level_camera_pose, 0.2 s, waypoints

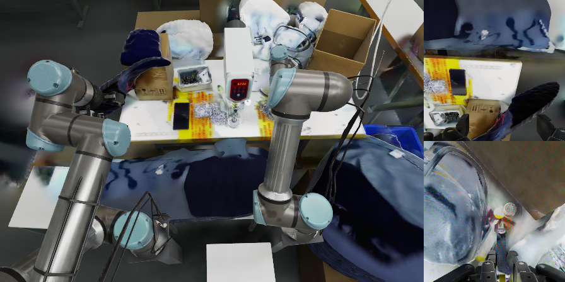R 359 1082 916, 27 95 13, 44 0 -90, 21. L -364 673 517, -4 89 45, -100 0 -8, 88. Camera 1096, -2 87 49, 100 2 0
R590770479527595513544500410021 L409668379496589545400500492088

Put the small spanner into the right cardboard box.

R590769479527595513544500410000
